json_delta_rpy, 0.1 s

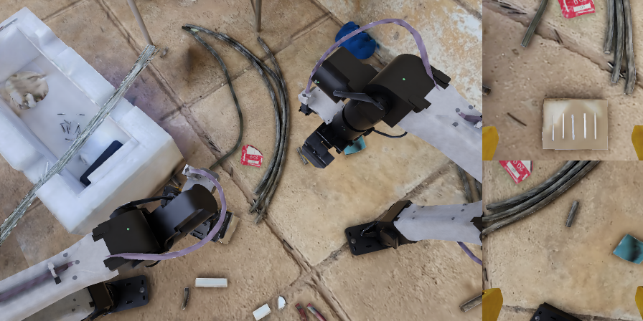R 210 -223 211, 14 9 -99, 53 -85 0, 94. L 147 70 141, 39 -34 -86, -60 -80 5, 93. Camera -3 -1 796, 33 -4 -94, -21 -98 -3

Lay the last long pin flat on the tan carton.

{"left": {"position": {"x": 0.0, "y": -0.2, "z": -0.4}, "rotation": {"roll": 0.1, "pitch": 0.1, "yaw": 0.0}, "grip": 1.00}}
